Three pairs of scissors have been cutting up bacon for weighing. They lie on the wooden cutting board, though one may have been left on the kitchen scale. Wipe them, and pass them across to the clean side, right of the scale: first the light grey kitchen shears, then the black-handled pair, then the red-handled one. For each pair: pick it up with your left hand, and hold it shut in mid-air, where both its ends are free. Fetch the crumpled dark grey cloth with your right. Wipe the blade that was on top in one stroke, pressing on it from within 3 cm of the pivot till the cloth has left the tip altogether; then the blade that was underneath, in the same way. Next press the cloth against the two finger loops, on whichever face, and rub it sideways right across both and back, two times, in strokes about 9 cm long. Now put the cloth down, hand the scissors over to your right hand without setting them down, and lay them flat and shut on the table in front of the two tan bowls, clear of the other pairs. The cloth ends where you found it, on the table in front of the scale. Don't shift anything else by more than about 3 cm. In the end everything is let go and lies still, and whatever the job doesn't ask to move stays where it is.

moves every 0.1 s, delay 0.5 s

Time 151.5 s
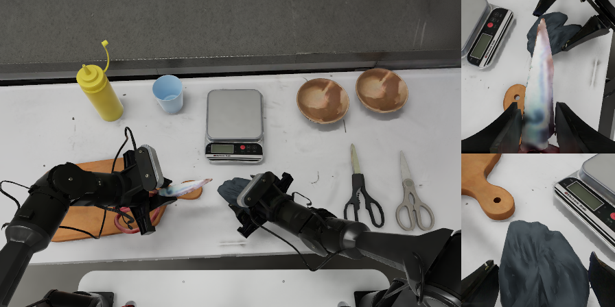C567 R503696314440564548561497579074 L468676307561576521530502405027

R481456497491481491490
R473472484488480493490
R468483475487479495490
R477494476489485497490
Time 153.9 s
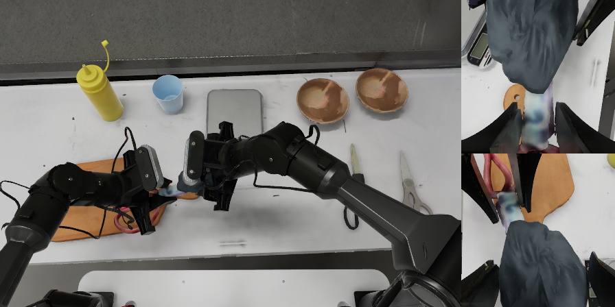C567 R485668313443581509504491600074 L468676307561576521530502405027

R522510486492496497490
R520510484492495497490
R519507483492495498490
R511501483492496500490
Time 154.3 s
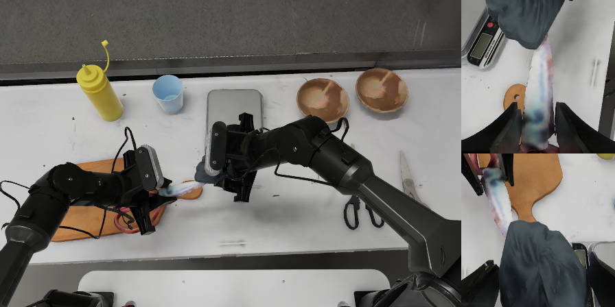C567 R493667317442581511505490599074 L468676307561576521530502405027

R508499484492497501490
R507499484492497501490
R507498484493497501490
R507498483493496502490
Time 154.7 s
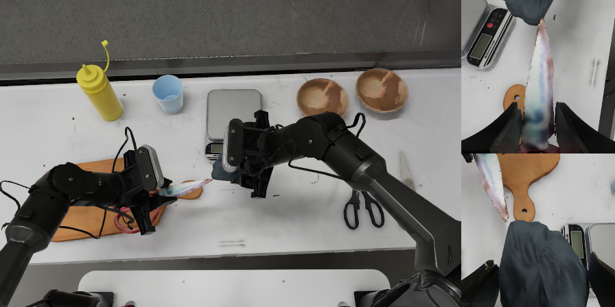C567 R501669319445583511505490599074 L468676307561576521530502404027

R507498483492496502490
R506499483492496502490
R503499482492497502490
R500499481492497502490
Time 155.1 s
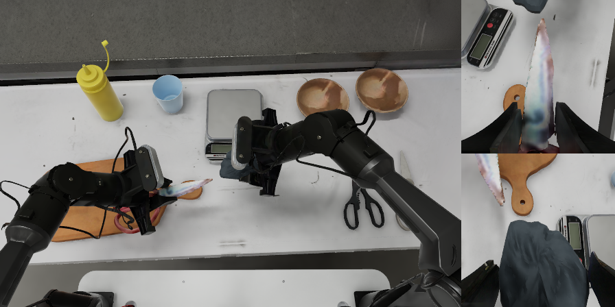C567 R505669320447584510504490599074 L468676307561576521530502405027

R498500480492497502490
R498501480492497502490
R498500480492497502490
R497500481492497502490
